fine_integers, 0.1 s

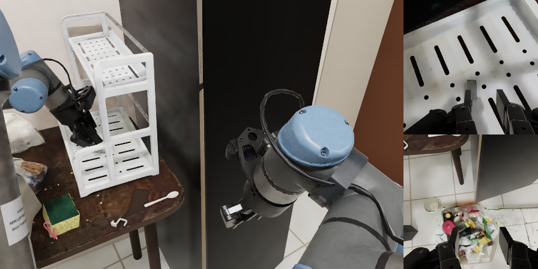R 345 -57 190, 34 25 -91, 60 -80 0, 48. L 645 422 67, 16 -40 -90, -96 -26 -5, 30. Camera -101 -70 698, 79 17 -58, 21 -98 0
34458,-5696,19028,-27916,-9239,-6157,4797,64458,42240,6685,22662,-17521,5552,2997

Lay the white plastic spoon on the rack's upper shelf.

34461,-5696,19033,-27930,-9238,-6136,4737,59924,43998,7990,23008,-18135,4912,2996
